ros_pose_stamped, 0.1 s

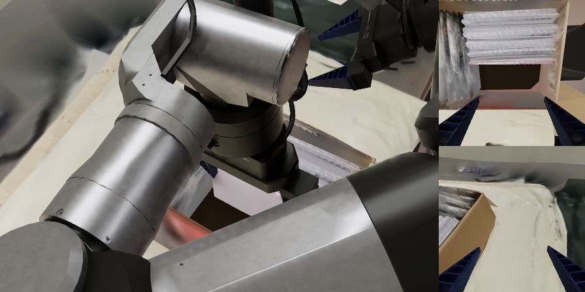R 295 -214 140, 81 26 -53, 30 -95 -1, 103. L 247 75 173, 0 -27 -96, -100 1 0, 102. Camera 37 483 795, 34 -55 -76, -85 -53 0
right_pose: {position: {x: 0.2951, y: -0.2135, z: 0.1403}, orientation: {x: -0.864, y: -0.131, z: -0.480, w: 0.077}}
right_gripper: {position: 0.1028}
left_pose: {position: {x: 0.2469, y: 0.0746, z: 0.1732}, orientation: {x: 0.697, y: -0.704, z: 0.096, w: 0.098}}
left_gripper: {position: 0.1025}

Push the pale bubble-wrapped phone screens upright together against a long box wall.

right_pose: {position: {x: 0.3016, y: -0.2174, z: 0.1482}, orientation: {x: -0.861, y: -0.133, z: -0.485, w: 0.073}}
right_gripper: {position: 0.1034}
left_pose: {position: {x: 0.2479, y: 0.0787, z: 0.1814}, orientation: {x: 0.696, y: -0.703, z: 0.103, w: 0.102}}
left_gripper: {position: 0.1034}
